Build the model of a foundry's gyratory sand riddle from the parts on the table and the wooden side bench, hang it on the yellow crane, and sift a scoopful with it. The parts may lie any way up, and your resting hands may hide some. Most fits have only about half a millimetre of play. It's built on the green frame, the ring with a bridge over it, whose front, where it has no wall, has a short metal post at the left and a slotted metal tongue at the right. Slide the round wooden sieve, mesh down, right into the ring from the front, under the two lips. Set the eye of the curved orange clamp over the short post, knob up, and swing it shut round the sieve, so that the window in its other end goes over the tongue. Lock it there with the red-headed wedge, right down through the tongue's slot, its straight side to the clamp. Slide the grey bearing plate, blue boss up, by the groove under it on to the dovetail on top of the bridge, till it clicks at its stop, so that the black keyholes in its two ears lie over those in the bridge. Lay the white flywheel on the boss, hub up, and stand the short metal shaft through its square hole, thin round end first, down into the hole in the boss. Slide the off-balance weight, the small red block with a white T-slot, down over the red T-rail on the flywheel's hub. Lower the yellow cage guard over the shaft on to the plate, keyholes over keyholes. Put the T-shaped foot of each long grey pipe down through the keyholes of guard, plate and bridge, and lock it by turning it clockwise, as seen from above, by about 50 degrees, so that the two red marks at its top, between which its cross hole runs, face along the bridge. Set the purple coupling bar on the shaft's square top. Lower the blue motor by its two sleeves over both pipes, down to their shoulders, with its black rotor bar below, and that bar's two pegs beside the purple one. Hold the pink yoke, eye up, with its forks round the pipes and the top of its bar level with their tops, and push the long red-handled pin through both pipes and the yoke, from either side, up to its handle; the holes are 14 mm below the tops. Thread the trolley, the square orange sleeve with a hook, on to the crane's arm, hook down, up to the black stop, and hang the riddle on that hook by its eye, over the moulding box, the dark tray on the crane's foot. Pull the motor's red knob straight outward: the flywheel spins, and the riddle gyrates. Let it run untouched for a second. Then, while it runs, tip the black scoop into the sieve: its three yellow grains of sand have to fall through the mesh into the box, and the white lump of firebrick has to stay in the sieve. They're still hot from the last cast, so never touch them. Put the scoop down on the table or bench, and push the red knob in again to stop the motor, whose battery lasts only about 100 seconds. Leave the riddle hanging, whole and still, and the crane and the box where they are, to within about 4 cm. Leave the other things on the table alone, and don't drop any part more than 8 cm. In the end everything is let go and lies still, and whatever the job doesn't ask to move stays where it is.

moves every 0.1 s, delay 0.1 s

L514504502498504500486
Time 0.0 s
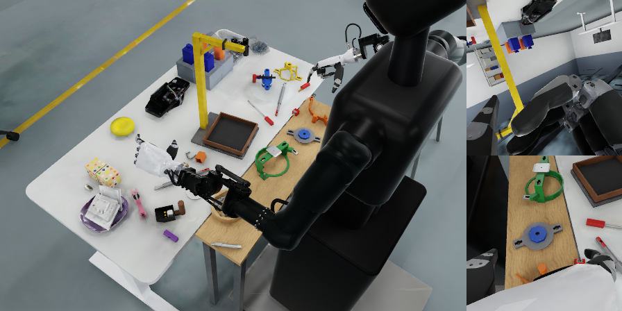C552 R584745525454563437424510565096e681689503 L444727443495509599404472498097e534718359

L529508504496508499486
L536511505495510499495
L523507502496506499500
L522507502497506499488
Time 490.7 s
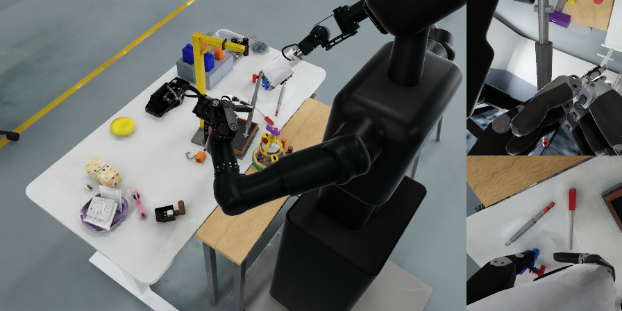C552 R544741520508595530415522453021e622653526 L518716467590519540456541580014e502686366

hold
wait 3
R501495499496507501500
R503490498492514501500
R503487499490516501500
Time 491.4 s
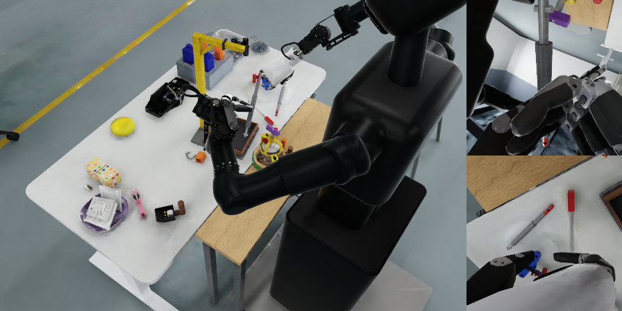C552 R544740520509596526411520458021e623653526 L518716467590519540456540580014e502685366

R503486499490516501500
R503486499491517501500
R503487498491516501500
R502487497491516501500
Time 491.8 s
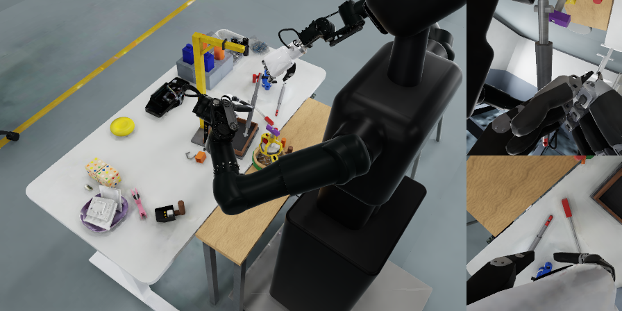C552 R545735519512599509403514478021e627653527 L518716467590519540456540580014e502685366

R501487497491516500500
R500487495490516500500
R499486494490516501500
R499486494491516501500
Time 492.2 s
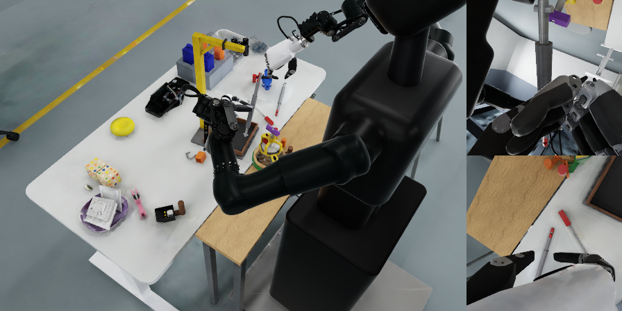C552 R546729517512599491401512501021e629652527 L518716467590519540456540580014e502685366

R498487493491516501500
R497487491491516501500e503506501
R496487489491516501500e501506501
R497490488490516500500
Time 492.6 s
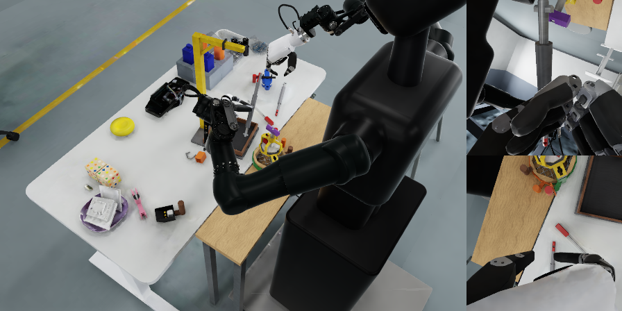C552 R544723514506597475403512523021e630653527 L518716467590519540456540580014e502685366

R494488486491515501500
R492486485491515501500
R490485483491515501500
R488485482491515502500
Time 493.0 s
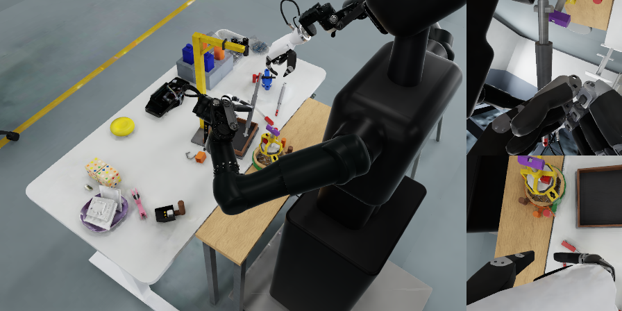C552 R543719508499592461412517544021e628652527 L518716467590519540456540580014e502685366

R488485480491515502500e482459486
R486481485494512502500e483458484
R483477487497508504500
R488485488497508503500
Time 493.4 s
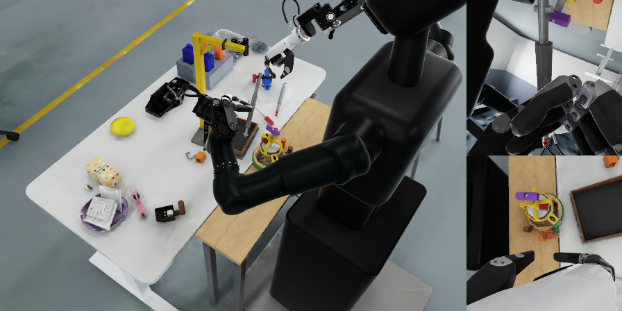C552 R540715502489586451423524559021e622641523 L518716467590519540456540580014e502685366

R491490490497506502500
R490489489497506501500
R492491489496508501500e489481486
R489488487497507502500
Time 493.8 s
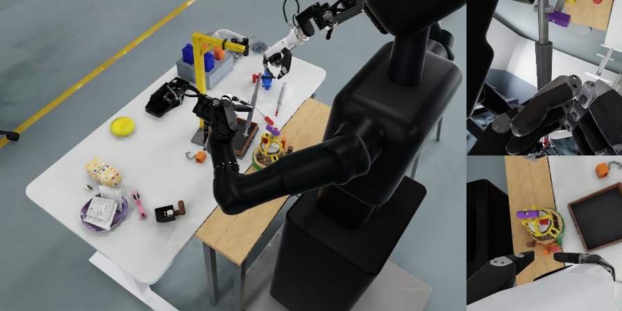C552 R537712498483583447430528566021e618635518 L518716467590519540456540580014e502685366

R490489487496506502500
R491491488496507501500
R491491489496508501500e490484485
R490490488497507501500
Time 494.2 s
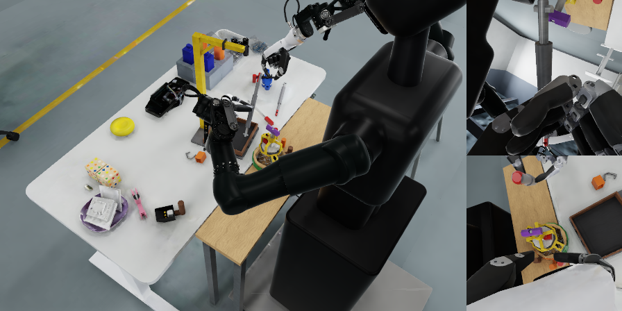C552 R534710493476579444438532572021e615630514 L518716467590519540456540580014e502685366

R490489488497506502500
R493493491498504501500
R493494492498504501500e493488486
R493494492497506501500e493487484
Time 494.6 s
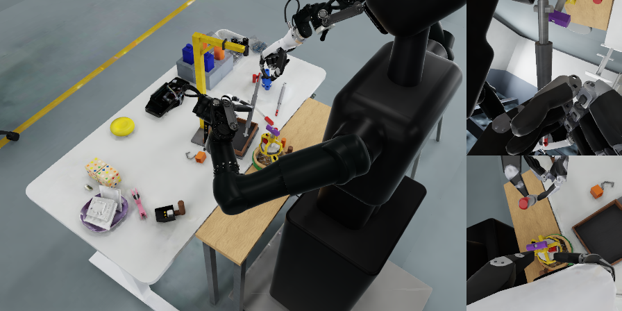C552 R532707489470576442444535575021e612626510 L518716467590519540456540580014e502685366

R491490490498505502500
R492492491498504501500
R493494492498504501500
R494495493498504501500e494489484
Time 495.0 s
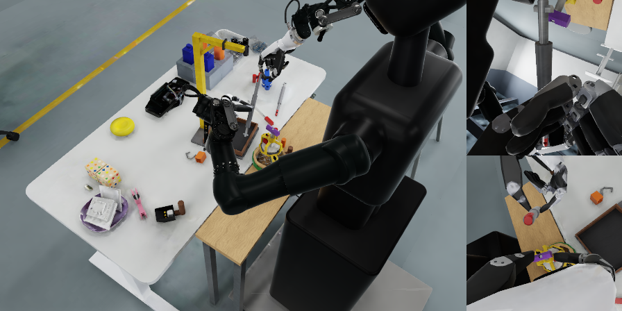C552 R529705486465573442450538578021e609623505 L518716467590519540456540580014e502685366

R496496494498503501500e495486482
R494492493500501501500
R495494495499502501500
R495495495499503501500
